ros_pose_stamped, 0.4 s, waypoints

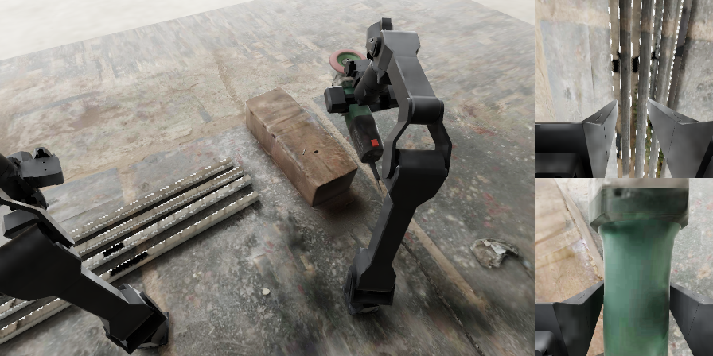R 424 -313 178, 33 -2 -95, -3 -100 1, 60. L 229 416 176, 0 0 -100, -91 -41 0, 34. Camera -118 3 709, 56 -9 -82, -14 -99 1
right_pose: {position: {x: 0.4241, y: -0.3126, z: 0.1776}, orientation: {x: 0.986, y: -0.012, z: 0.165, w: 0.006}}
right_gripper: {position: 0.0601}
left_pose: {position: {x: 0.2286, y: 0.4158, z: 0.1764}, orientation: {x: 0.840, y: -0.543, z: 0.000, w: 0.001}}
left_gripper: {position: 0.0342}

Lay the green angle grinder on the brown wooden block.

right_pose: {position: {x: 0.4611, y: -0.2119, z: 0.1770}, orientation: {x: 0.975, y: 0.147, z: 0.164, w: -0.020}}
right_gripper: {position: 0.0199}
left_pose: {position: {x: 0.2283, y: 0.4158, z: 0.1761}, orientation: {x: 0.842, y: -0.539, z: 0.000, w: 0.004}}
left_gripper: {position: 0.0344}
